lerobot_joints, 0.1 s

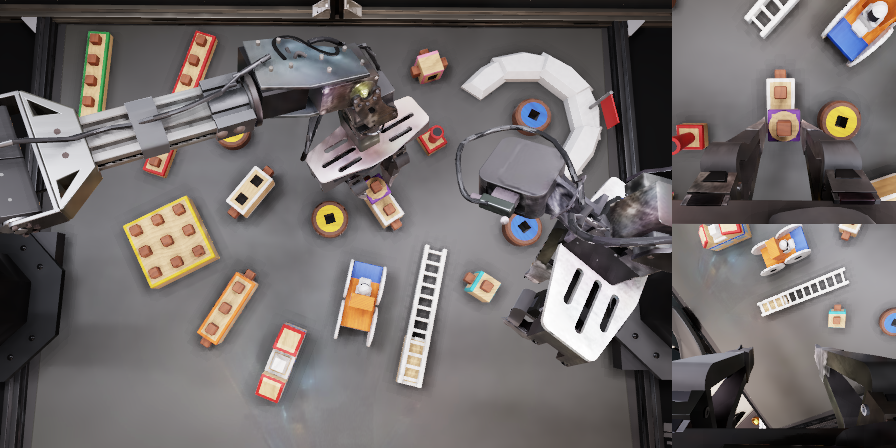R joints -10 -19 19 13 77 26, 2 -171 256, -20 28 -94, 76 -56 -32, 50. L joints 23 42 -25 -15 72 -97, 151 -52 58, -23 -12 -97, -53 85 2, 30. Camera 3 0 712, 14 0 -99, 0 -100 0
{"right_j1.pos": -10.3, "right_j2.pos": -18.9, "right_j3.pos": 19.3, "right_j4.pos": 13.1, "right_j5.pos": 77.2, "right_j6.pos": 25.7, "right_grip.pos": 88, "left_j1.pos": 23.5, "left_j2.pos": 41.7, "left_j3.pos": -25.2, "left_j4.pos": -14.5, "left_j5.pos": 72.5, "left_j6.pos": -97.1, "left_grip.pos": 54}

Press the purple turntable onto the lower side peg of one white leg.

{"right_j1.pos": -10.3, "right_j2.pos": -18.9, "right_j3.pos": 19.3, "right_j4.pos": 13.1, "right_j5.pos": 77.2, "right_j6.pos": 25.7, "right_grip.pos": 89, "left_j1.pos": 23.6, "left_j2.pos": 42.5, "left_j3.pos": -25.8, "left_j4.pos": -14.6, "left_j5.pos": 72.6, "left_j6.pos": -97.5, "left_grip.pos": 0}
